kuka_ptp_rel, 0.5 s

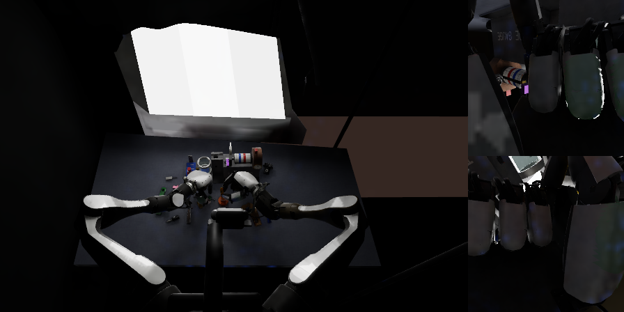R joints -43 -76 62 23 44 -42, 405 21 91, -17 96 -21, -98 -19 -6, 7, tips 30 89 67, 32 55 71, 19 75 5, 35 73 -7, 50 72 -24. L joints 40 -66 59 124 27 -84, 423 85 27, -14 -73 -67, 99 -17 -2, 27, tips 38 -105 66, 38 -52 69, 19 -76 8, 34 -73 -5, 46 -74 -24. Camera -130 -3 1137, 57 -1 -82, 0 -100 2

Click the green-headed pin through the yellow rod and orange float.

R: PTP_REL {A1 -0.05, A2 0.08, A3 -0.01, A4 -0.10, A5 0.02, A6 0.12}
R: GRIP(0.0)
L: PTP_REL {A1 0.46, A2 -0.13, A3 1.47, A4 5.18, A5 -1.74, A6 -4.83}
L: GRIP(33.3)
